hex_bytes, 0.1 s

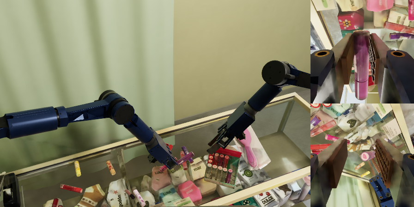R 180 736 634, -54 84 -8, -25 -25 -93, 31. L 56 800 613, 46 87 15, -33 1 94, 15. Camera 936, -1 65 76, 100 2 0

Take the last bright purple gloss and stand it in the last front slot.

7708227DC7B07527FE9347908277B581C76488BE22
